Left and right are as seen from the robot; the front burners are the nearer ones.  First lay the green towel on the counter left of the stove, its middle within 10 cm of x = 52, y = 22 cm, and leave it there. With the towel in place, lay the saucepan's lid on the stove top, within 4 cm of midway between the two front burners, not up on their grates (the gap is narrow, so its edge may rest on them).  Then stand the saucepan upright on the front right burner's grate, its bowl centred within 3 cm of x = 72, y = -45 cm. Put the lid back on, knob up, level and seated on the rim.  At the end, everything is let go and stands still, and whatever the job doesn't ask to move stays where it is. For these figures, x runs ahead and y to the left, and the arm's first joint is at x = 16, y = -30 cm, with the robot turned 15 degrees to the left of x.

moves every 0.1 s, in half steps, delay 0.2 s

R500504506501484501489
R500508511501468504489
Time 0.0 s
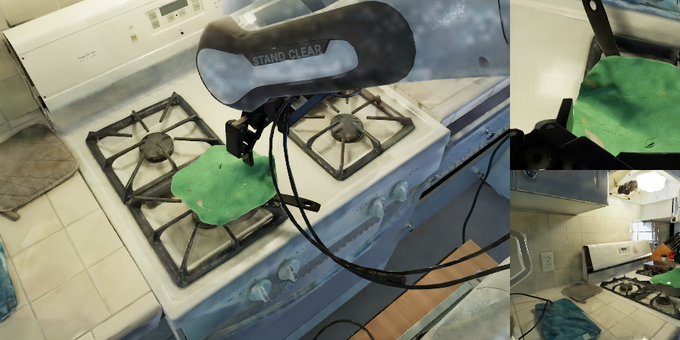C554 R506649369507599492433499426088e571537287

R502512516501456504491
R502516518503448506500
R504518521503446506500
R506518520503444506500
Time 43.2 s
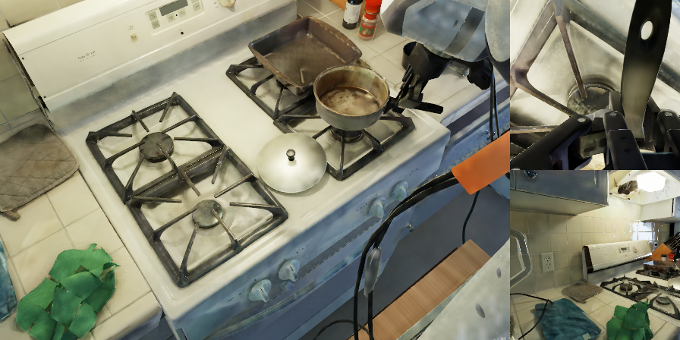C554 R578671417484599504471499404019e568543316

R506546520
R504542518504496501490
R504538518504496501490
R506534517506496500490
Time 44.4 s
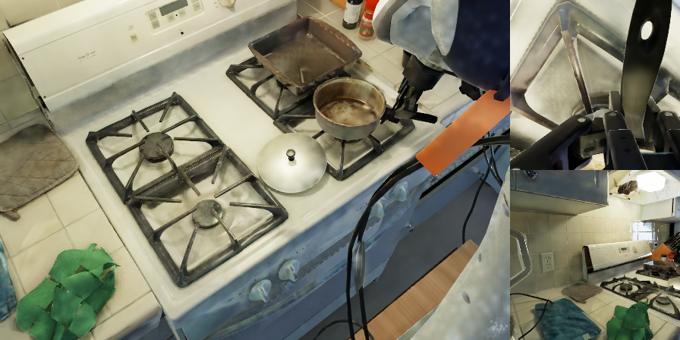C554 R578681419483599502472497404019e563547325

R509516514506496500490
R507514513507496499490
R507514513506498500490
R507512510
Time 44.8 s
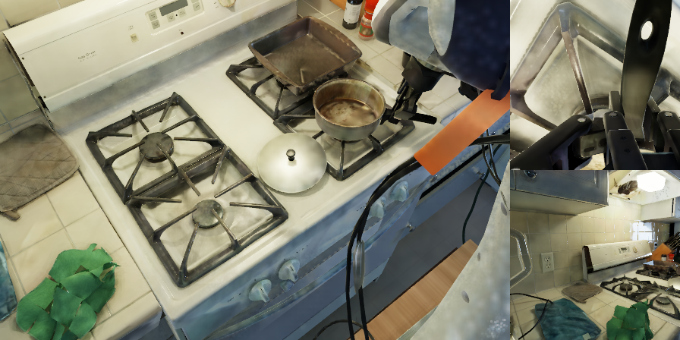C554 R578682419483599502472497404019e563547326

R506510506
R504504504
hold
hold
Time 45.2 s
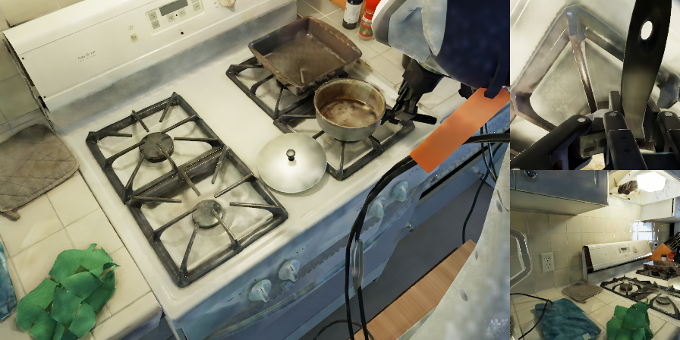C554 R579683420483599504473499404019e563548327

hold
R499500499500500500525
R499500499500500500525
R499500499500500500525
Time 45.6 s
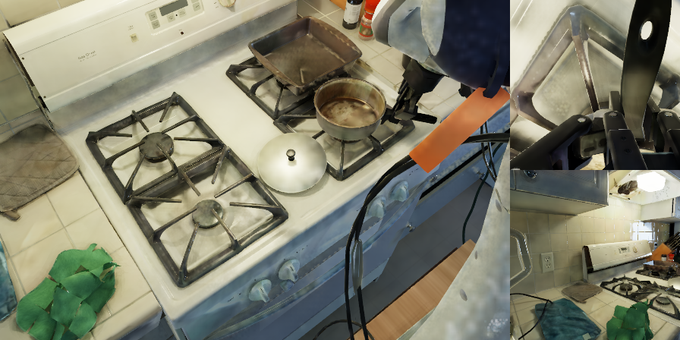C554 R579683420483599504473499404019e562548327

R499502496500500500517
R500502494500500500508
R500504494
R500504494
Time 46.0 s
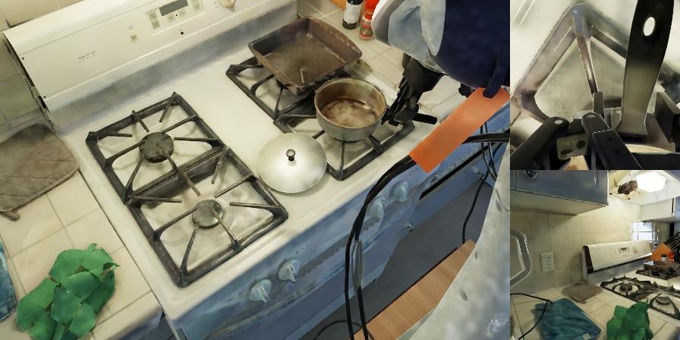C554 R579683421483599505473500404045e562548327

R500504494
R500504494
R500502494
R500502494
hold
R500470497499500499530
R500438500499500496530
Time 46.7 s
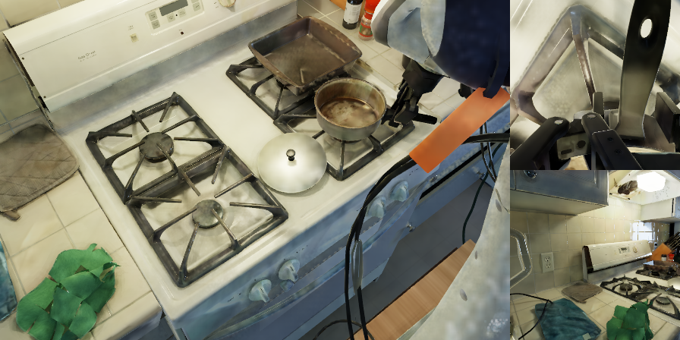C554 R579684420484599504473500404045e563548327

R480402492499502493527
R460372484497504492518
R429394467494506494508
R412430453493506496500
